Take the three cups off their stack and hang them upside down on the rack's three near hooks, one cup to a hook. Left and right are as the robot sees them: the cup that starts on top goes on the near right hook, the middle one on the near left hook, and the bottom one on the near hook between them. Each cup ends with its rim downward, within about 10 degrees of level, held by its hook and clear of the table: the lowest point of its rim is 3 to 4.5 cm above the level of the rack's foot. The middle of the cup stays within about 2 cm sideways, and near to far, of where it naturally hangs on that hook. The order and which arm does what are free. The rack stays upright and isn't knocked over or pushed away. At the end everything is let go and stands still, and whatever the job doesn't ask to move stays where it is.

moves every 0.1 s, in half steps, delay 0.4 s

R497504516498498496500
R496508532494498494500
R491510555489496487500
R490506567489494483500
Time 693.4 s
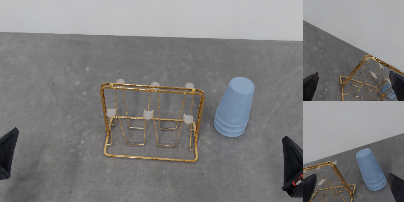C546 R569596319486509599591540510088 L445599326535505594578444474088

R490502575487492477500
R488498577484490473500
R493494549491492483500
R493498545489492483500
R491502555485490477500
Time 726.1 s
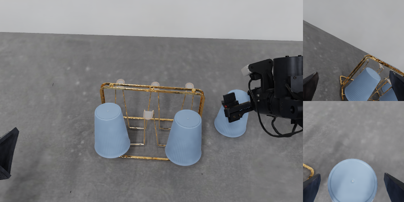C546 R558630377478564574594495533078 L445599326535505594578444474088

hold
hold
hold
hold
hold
hold
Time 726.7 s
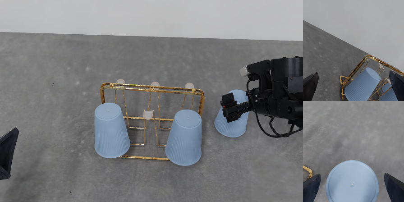C546 R558630378478564574594495532078 L445599326535505594578444474088

R500500500502500500460
R500500500502500500460
R500500498500500500464
R500502498498500500471
R500502498498500500471
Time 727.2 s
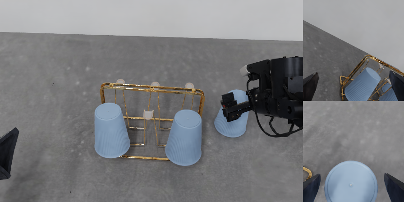C546 R559630378478563574595495532066 L445599326535505594578444474088

R500502498500500500471
R500482498
R500462498
R498428498500504500490
R498406500502506502490
R494392494500512502490
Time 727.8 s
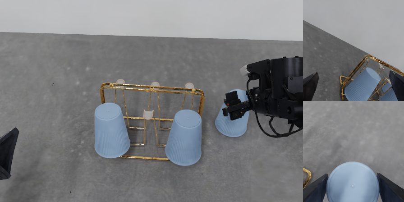C546 R559630378479563574595495532059 L445599326535505594578444474088

R489386491498516500490
R479384485498520500490
R477384481498522502490
R464394474498524502490
R458398470498526502490
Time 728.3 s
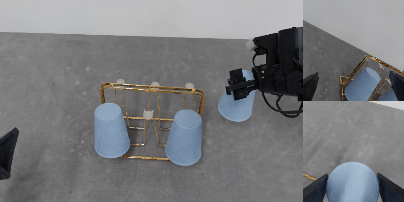C546 R557608378483563576596495526059 L445599326535505594578444474088

R440412463498526502490
R430426460496526502490
R430460462496524500490
R440480465496522500490
R444488469498522500490
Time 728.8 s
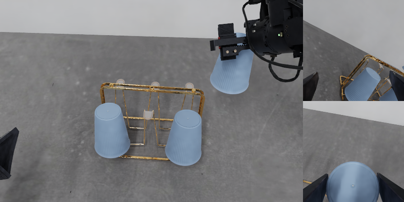C546 R546581372494562579599496511059 L445599326535505594578444474088

R467490482500516500490
R465496482500514500490
R457502479500514500490
R436504470500514500490
R461504480500512500490
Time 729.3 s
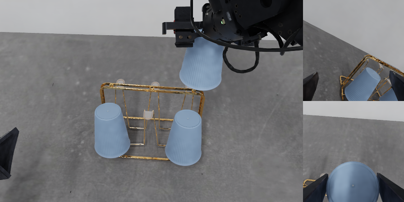C546 R529575363503564577600497499059 L445599326535505594578444474088

R469508484502512498490
R467510484502512498490
R459512480502510498490
R467512484502508500490
R483506491502508500490
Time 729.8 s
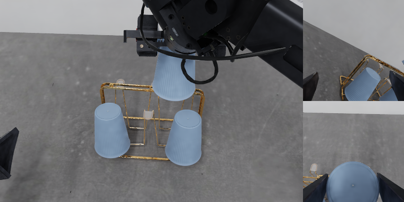C546 R519576358509564576600497491059 L445599326535505594578444474088

R488504495502506498490
R490504495502506498490
R490506495
R492504496
R492502498
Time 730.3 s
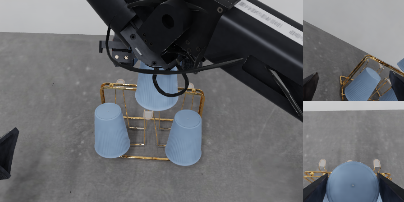C546 R510579354511565576599497488059 L445599326535505594578444474088

R492504496
R492504496
hold
hold
R506498504
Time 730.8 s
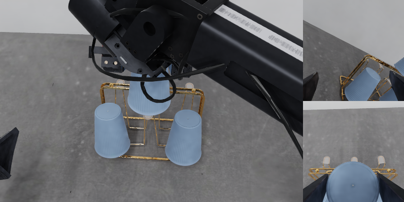C546 R507581353512565575599497487059 L445599326535505594578444474088

R506496504
R504498502
hold
hold
hold
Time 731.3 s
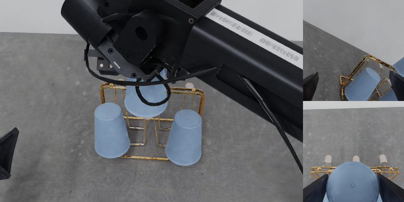C546 R506581352513564576599497486059 L445599326535505594578444474088

hold
R500522500
R498544500
R494562502
R494564506
R494544506504500506490
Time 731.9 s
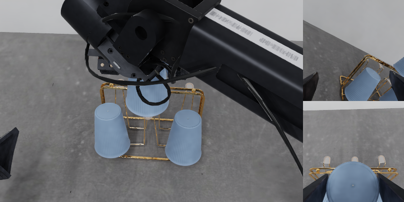C546 R507582352514564576599495485059 L445599326535505594578444474088

R494544508504498506490
R497552510504498506490
R497558510
R495554510
R492544508
